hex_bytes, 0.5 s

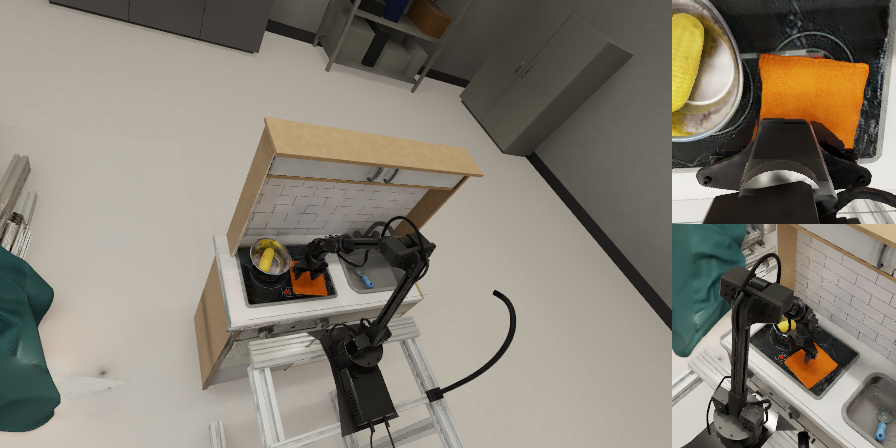R 273 816 579, -1 100 4, 96 0 29, 49. Camera 916, 31 68 67, 91 -41 0

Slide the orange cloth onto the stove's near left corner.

7EA74187F8088257F11CB
